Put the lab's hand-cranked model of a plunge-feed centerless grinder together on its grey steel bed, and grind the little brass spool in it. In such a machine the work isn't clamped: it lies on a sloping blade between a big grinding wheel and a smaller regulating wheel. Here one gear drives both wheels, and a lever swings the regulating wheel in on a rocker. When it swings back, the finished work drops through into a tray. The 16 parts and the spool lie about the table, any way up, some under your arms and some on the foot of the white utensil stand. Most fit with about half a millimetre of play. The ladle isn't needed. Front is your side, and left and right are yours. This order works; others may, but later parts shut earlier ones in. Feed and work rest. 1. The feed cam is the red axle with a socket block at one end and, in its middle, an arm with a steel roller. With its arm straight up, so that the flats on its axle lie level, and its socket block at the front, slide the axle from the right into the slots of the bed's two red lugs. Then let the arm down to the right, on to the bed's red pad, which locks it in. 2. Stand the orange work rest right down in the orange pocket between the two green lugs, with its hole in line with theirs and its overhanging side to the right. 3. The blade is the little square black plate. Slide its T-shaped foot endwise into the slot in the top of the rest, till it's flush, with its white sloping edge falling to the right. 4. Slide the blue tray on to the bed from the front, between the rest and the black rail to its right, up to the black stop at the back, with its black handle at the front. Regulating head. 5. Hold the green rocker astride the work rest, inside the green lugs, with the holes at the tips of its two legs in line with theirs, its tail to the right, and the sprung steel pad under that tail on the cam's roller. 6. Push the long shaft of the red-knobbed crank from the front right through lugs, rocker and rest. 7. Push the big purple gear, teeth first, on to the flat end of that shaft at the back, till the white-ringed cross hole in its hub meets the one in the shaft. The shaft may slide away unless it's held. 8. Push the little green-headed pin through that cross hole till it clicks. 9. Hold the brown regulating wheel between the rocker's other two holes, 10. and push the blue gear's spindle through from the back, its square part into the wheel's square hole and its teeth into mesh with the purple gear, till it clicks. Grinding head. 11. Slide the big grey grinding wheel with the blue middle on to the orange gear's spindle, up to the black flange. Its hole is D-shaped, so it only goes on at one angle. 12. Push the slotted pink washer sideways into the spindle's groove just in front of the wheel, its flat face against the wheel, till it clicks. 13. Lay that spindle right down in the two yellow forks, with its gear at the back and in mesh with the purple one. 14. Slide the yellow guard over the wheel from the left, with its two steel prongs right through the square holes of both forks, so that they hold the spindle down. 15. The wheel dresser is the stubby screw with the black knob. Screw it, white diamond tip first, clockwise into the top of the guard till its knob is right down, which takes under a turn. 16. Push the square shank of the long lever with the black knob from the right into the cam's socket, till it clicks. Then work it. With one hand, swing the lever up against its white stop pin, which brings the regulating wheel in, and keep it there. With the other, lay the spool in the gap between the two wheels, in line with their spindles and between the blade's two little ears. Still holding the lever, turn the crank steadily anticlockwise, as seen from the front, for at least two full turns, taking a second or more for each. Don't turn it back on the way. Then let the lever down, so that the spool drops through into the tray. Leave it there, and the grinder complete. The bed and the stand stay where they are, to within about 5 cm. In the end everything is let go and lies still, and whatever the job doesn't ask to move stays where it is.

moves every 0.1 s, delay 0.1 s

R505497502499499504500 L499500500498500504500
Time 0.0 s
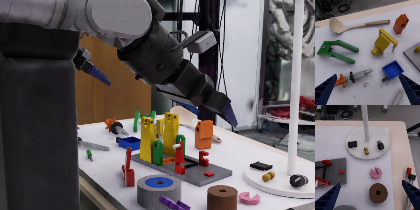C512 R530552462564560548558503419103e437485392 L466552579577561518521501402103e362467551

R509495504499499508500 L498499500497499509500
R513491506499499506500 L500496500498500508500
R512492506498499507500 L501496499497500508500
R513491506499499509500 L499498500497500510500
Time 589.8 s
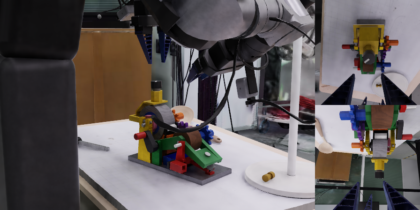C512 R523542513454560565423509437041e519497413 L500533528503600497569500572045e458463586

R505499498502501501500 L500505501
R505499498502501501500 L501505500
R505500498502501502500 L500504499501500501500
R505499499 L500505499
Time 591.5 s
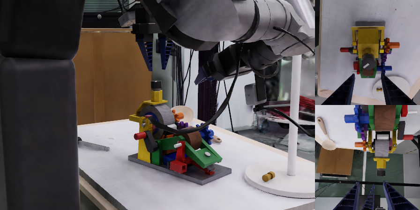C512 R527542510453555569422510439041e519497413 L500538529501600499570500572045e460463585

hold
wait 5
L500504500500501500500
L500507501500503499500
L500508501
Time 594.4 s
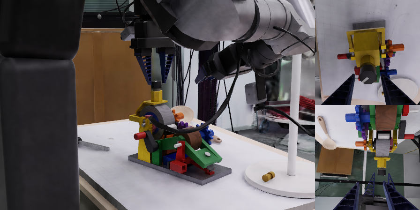C512 R527541510453555569422510439041e519497413 L500546529503600497576500565038e457467585

L500501500500500500468
L500500500500500500475
L500500500500500500475
L500501500500500500475
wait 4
L500502500502508501490
L501503499504516502490
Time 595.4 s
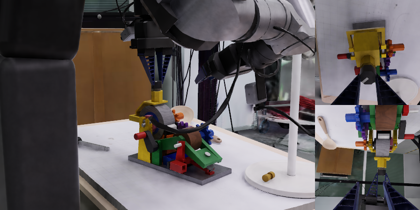C512 R527541510453555569422510439041e519497413 L500546529502600497579500561026e458467585

L501503499504510502490
L500503500502525501490
L499503500500546500490
L499503501500552501490
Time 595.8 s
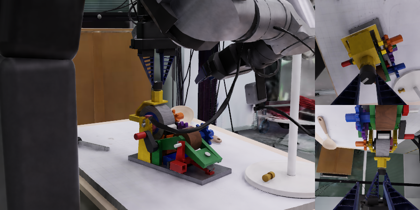C512 R527541510453555569422510439041e519497413 L501547529501600500598499522026e462465583

L499503501500552501490e503501498
L499503500500552501490e503503497
L499502500500552501490
L499502501500552500490
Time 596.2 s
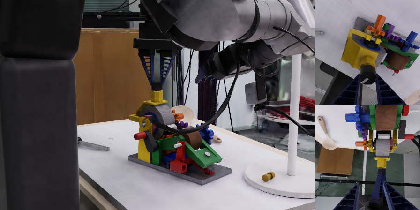C512 R527541510453555569422510439041e519497413 L501547529500600500583500445026e464464582

L499502500500552500490
L499502500500552501490
L499502500500552501490e505502495
L499502501500552500490e503504496
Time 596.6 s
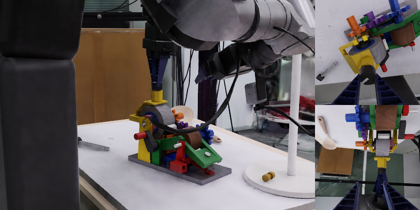C512 R527541510453555569422510439041e519497413 L501547529500600499518499402026e466461581

L499502500500551500490
L499502501501552500490
L499502501501553500490
L499502501500553500490
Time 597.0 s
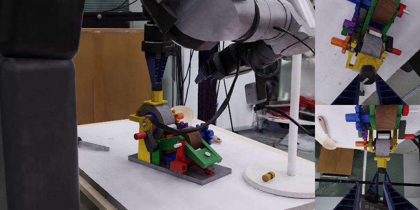C512 R527541510453555569422510439041e519497413 L501548529500600500442499418026e468461579

L499502501500552500490e501501499
L499502501501537500490e500503499
L499502500501522500490
L499501501500510501490
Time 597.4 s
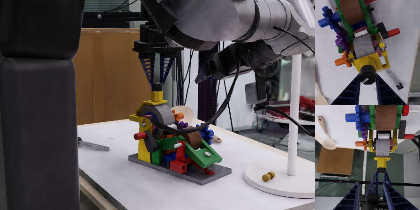C512 R527541510453555569422510439041e519497413 L501548529500600500407500463026e469460579

hold
hold
hold
hold
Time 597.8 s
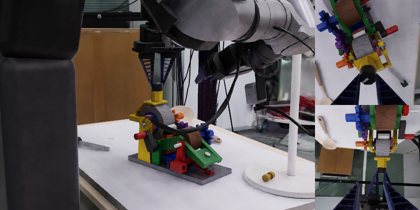C512 R527541510453555569422510439041e519497413 L501548529499600500406499465026e469460579

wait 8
L500502500500508500490
L500503500500516500490
L500502500500533500490
L500502500500548500490
L499502500500543500490
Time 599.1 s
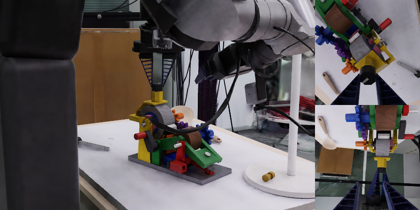C512 R527541510453555569422510439041e519497413 L501548529499600500401499513026e469458579

L499501501500534500490e497499503
L499501501500518500490e497502502
L500501500500504500490
hold
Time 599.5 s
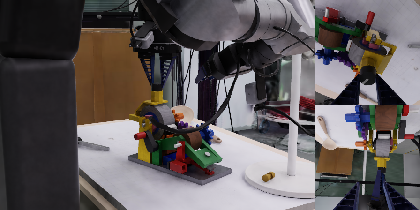C512 R527541510453555569422510439041e519497413 L501548529499600501409499541026e469457579

hold
R500499500505498497500 L500501500500500500519
R499498499508495494500 L500501500500500500519
R498498499507495495500 L500494500500499500516
R499498500506496496500 L500488500499498500500
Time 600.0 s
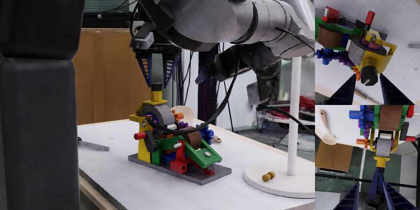C512 R527541510453553571425519436041e518498413 L500548529499600501409499541042e469457579

R499498500505497496500 L502483502499497499500
R498498500505497496500 L502483503500497499500
R498498500505497496500 L502484502500497499500
R498498500505497496500 L503490507500495499500
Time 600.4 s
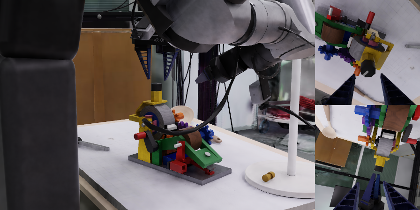C512 R526540510453550573430530434041e517498413 L501542529499600500407499537043e468454581

R499499500505497496500 L504494512500494498500
R499499500505497497500 L504496514500493499500
R499498500505497497500 L504496513499492499500
R499498500505497496500 L505496514499492499500
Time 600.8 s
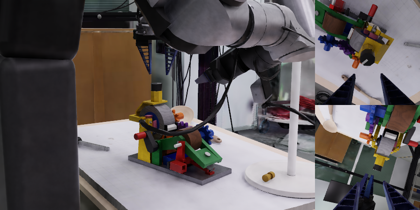C512 R526539510452548574435537434041e517499413 L502541534501600500404501529043e465453583

R499499501503498497500 L503497510499494499500
R498499500503498498500 L500501509499494499500
R498499500505497496500 L498504511499493499500
R499499500505497496500 L496505513500493499500
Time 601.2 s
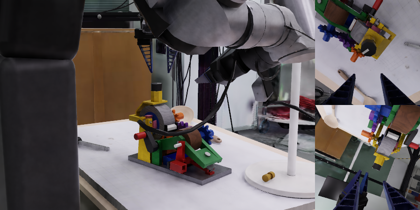C512 R526539509452546575440546434041e516499413 L502541539502600499402503518043e461452586

R499498500505498496500 L495505513500493499500
R499498500505498496500 L495506512499492499500
R498499501504498498500 L497504509499495500500
R498498501503498498500 L495505507499495500500
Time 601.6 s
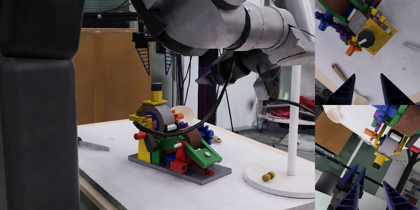C512 R526538509452543576445553435041e516500413 L501543544504600498400504509043e457453589

R499498500504498496500 L493506508499493499500
R499497500505497495500 L491508509499493500500
R498498500505497496500 L491509508499493500500
R499498501505497496500 L491509509500492499500
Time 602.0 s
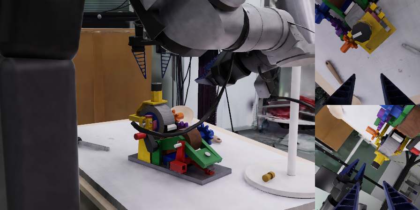C512 R525538509452542577450559437041e515500413 L498546547505600498400505500043e453453590

R499499500504498497500 L492506506500495499500
R499499500504499497500 L493506505499495500500
R499498500505498497500 L492508506499493500500
R498498501505498496500 L490509508499492499500
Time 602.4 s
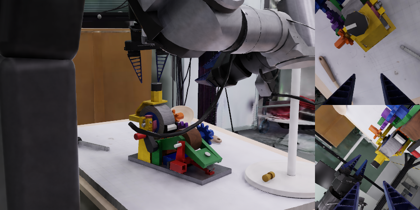C512 R525537508452539578455565439041e515500413 L496549549506600497401506491043e449455592

R499498501505498496500 L490509507499493499500
R499498500505498496500 L490509507499493500500
R499499500503498497500 L492507505499495500500
R499499500503498497500 L492507505499495500500
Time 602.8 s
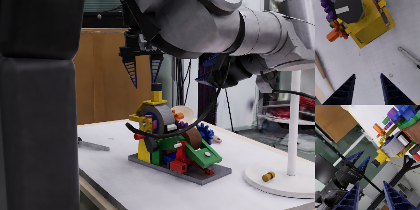C512 R525536508452537579461572443041e514501413 L492553552507600497402507481043e445456593

R499498500505498496500 L491508505499493499500
R499498500505498496500 L490509506499492499500
R498499500505498496500 L489509506499493500500
R498498500505498496500 L490509506499493500500
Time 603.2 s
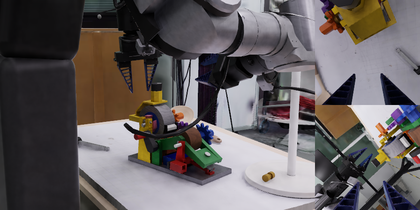C512 R525536508451534580468578447041e513501413 L488557555509600496405507470043e440457594

R499499500503499497500 L492506505499495500500
R499499500504499497500 L491506504499495500500
R499498500505498496500 L491508505499493499500
R498498500505498496500 L489510505498493500500e485506502
